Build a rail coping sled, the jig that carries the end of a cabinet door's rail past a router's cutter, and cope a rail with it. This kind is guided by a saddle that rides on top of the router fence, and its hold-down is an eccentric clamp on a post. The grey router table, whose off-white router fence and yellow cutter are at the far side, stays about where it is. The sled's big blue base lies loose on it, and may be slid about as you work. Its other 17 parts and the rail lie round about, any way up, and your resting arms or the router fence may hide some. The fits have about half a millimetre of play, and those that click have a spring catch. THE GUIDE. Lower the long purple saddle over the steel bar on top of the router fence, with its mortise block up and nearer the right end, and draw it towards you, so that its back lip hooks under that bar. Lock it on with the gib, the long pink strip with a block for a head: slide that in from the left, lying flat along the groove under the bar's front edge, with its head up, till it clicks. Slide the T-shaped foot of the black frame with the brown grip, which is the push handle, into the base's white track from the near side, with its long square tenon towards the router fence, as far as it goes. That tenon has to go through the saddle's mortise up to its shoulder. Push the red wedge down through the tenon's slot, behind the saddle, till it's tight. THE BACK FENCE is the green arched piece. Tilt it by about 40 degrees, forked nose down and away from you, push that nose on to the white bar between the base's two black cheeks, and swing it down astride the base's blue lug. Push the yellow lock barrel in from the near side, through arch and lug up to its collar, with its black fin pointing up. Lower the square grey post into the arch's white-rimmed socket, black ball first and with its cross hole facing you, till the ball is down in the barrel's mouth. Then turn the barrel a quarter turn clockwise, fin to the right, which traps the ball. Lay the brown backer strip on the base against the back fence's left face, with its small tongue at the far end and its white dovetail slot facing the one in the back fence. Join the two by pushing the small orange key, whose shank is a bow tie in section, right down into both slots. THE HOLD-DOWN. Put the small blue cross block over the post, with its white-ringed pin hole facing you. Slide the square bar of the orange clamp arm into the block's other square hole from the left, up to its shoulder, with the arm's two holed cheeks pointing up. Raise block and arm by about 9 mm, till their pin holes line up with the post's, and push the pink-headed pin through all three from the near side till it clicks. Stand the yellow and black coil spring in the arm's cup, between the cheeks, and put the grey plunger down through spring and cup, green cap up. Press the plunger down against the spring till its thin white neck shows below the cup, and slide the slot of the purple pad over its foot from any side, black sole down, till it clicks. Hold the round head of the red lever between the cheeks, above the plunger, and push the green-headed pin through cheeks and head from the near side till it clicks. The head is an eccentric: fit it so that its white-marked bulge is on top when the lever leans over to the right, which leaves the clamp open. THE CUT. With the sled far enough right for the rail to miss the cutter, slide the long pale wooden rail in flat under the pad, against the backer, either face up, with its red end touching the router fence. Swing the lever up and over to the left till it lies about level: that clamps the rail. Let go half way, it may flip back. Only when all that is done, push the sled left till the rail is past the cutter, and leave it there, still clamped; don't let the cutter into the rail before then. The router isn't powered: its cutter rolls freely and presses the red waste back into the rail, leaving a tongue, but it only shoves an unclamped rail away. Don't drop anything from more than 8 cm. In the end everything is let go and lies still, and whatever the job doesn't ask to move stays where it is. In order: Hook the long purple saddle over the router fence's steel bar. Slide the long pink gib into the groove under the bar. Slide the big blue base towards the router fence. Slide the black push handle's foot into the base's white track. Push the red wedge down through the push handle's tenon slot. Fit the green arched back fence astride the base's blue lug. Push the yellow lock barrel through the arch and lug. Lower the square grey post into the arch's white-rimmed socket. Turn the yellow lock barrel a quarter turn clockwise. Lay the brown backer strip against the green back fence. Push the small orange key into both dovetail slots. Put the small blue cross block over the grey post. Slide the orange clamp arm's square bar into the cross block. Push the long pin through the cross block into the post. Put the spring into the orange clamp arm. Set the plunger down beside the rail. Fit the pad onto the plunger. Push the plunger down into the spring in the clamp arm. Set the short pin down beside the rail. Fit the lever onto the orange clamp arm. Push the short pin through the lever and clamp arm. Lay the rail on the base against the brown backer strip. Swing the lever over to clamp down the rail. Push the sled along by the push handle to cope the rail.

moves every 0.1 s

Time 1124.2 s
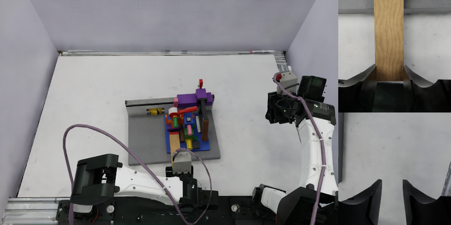C558 R589691363487577563598500519031 L508727315495571570600502506038

L502505503
L502504505
L501504507
L501503505
